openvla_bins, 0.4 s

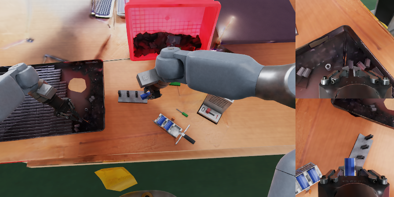R -5 -13 870, -25 30 92, -37 -91 19, 26. L -316 96 925, 43 58 69, -45 80 -39, 12. Camera 901, 1 -43 -90

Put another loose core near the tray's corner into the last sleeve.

128 128 128 128 128 128 0 159 111 104 159 123 97 0
